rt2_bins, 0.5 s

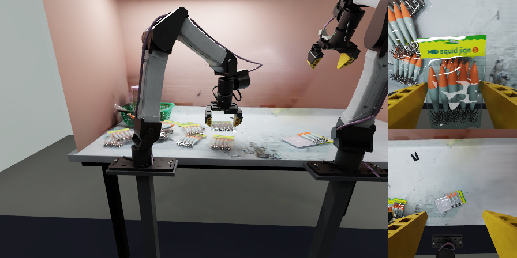R 281 -357 318, 46 -1 -89, 0 -100 2, 94. L 221 43 89, 22 0 -98, 1 -100 0, 89. Camera -519 126 329, 94 4 -33, 5 -100 0

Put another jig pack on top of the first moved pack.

0 128 128 128 128 128 128 0 127 129 106 129 129 125 122
